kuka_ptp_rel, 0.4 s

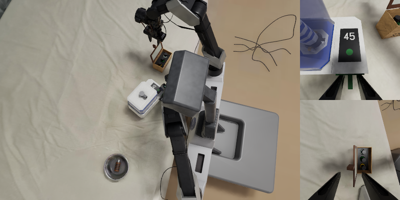R joints -13 105 -81 47 3 94, 339 -392 187, 0 0 -100, -96 26 0, 44. L joints -69 148 -107 27 30 -36, 209 -131 65, 29 -15 -94, -44 -90 0, 25. Camera 207 206 1051, 7 -28 -96, -97 -26 0

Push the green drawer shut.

R: PTP_REL {A1 -0.86, A2 0.74, A3 2.94, A4 -4.21, A5 0.51, A6 0.11}
R: GRIP(44.3)
L: PTP_REL {A1 -1.32, A2 -2.15, A3 1.25, A4 1.57, A5 0.51, A6 -1.42}
L: GRIP(24.2)
